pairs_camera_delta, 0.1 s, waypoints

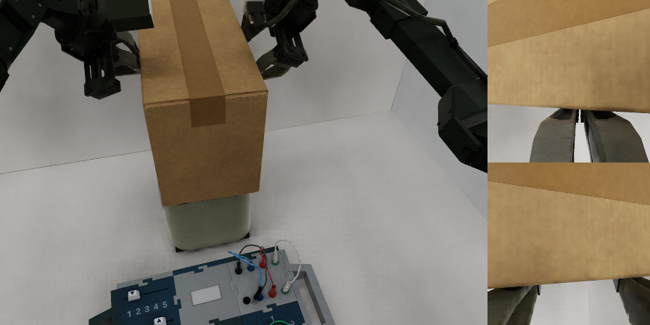R 9 -174 656, -56 40 73, -18 -92 36, 68. L -166 -148 621, 37 17 91, 17 96 -24, 0. Camera 747, 0 -66 -75

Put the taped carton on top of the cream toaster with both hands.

R: position x=-11 y=+10 z=+0 rotation rx=+0.5 ry=-2.9 rz=-1.1 | L: position x=-1 y=+10 z=+12 rotation rx=+0.3 ry=+1.3 rz=-1.3
